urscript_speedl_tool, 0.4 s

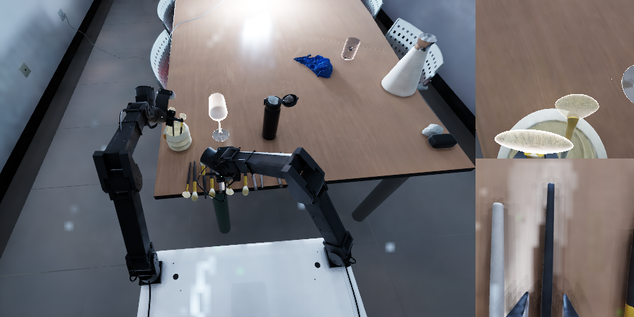R -50 857 513, 0 91 42, 100 -2 5, 22. L -280 737 717, 24 75 62, 94 -2 -34, 7. Camera 881, -1 82 57, 100 2 0

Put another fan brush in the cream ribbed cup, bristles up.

speedl(in_tool([0.000, 0.000, 0.019, 0.00, 0.00, 0.00]), a=5) # right
rq_move(189) # right
speedl(in_tool([-0.031, -0.002, 0.025, 0.00, 0.01, -0.01]), a=5) # left
rq_move(255) # left
